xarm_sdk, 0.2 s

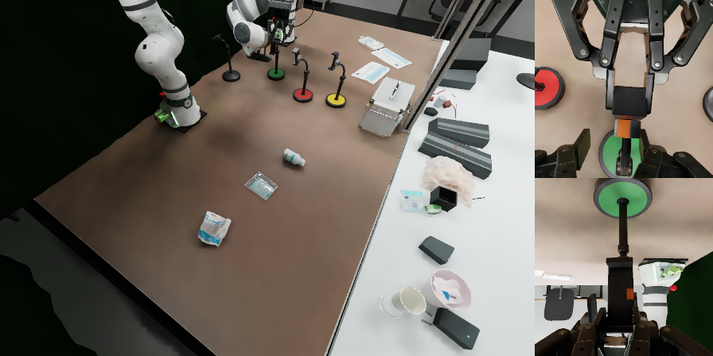R 194 -5 234, -13 89 -43, -99 -15 -1, 31. L 201 38 211, 7 -43 -90, -98 -18 1, 55. Camera 816 -1084 765, -29 49 -82, 85 52 1
right.set_servo_cartesian([194.3, -5.0, 233.6, -179.1, 64.5, -80.8])
right.set_gripper_position(301)
left.set_servo_cartesian([201.4, 38.3, 211.2, 179.5, -26.1, -79.1])
left.set_gripper_position(532)

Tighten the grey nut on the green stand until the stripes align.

right.set_servo_cartesian([194.2, -5.0, 233.5, -179.1, 64.5, -80.8])
right.set_gripper_position(0)
left.set_servo_cartesian([189.0, 32.5, 209.1, 151.6, -24.3, -68.1])
left.set_gripper_position(522)
